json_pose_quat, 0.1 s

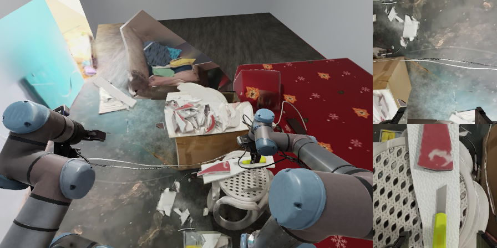R 474 -286 88, -1 0 -100, 99 15 -1, 87. L 372 407 409, 47 1 -88, 0 100 2, 88. Camera -69 41 974, 66 0 -75, -2 -100 -2
{"right": {"position": [0.474, -0.286, 0.088], "rotation": [0.005, -0.652, -0.759, 0.003], "gripper": 0.087}, "left": {"position": [0.372, 0.407, 0.409], "rotation": [0.241, 0.004, 0.970, 0.008], "gripper": 0.088}}

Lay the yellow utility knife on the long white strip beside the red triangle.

{"right": {"position": [0.474, -0.286, 0.186], "rotation": [0.004, -0.652, -0.759, 0.003]}}
